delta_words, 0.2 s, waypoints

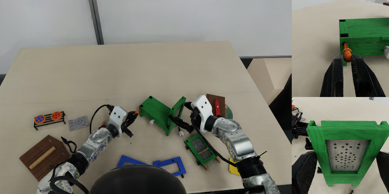R 126 537 370, -72 32 61, 65 1 76, 72. L -27 608 406, 65 17 74, 75 1 -66, 11. Camera 671, 2 78 63, 100 -2 0

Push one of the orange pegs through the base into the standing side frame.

R right 0 close 41 L left 5 down 2 near 5 tipaway 0 close 11
